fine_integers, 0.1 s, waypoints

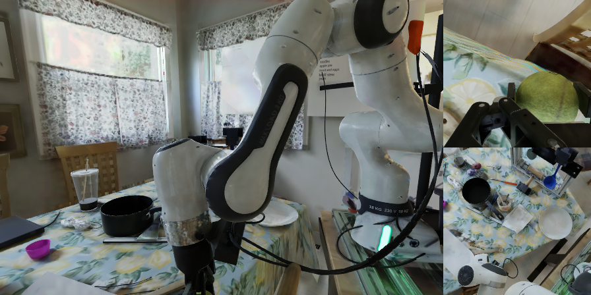R 412 364 29, -15 -2 -99, -10 100 0, 68. Camera 262 710 423, 30 -94 -16, -95 -30 -2
41188,36383,2940,1463,-29870,181,6763

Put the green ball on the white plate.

41865,36538,2670,1691,-29945,121,3557
